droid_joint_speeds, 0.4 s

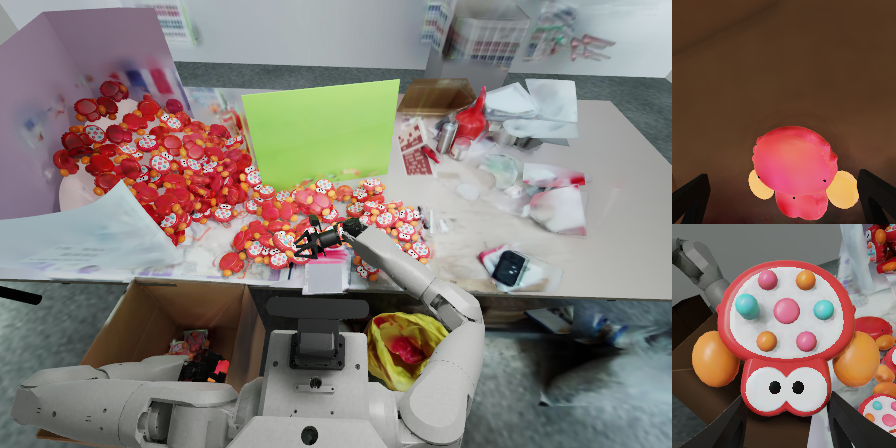R joints -57 -33 66 89 -67 -27 59, 534 115 174, -36 92 -13, 88 29 -37, 50. L joints 22 80 -89 -95 -13 -7 8, 250 441 -319, 21 -34 -92, -91 26 -31, 90. Camera -85 -24 1097, 63 0 -78, 4 -100 2

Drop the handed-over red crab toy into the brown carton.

[0.00, 0.00, 0.00, 0.00, 0.00, 0.00, 0.00, 0.61, 0.13, 0.40, 0.11, -0.47, 0.03, 0.01, 0.23, 0.00]
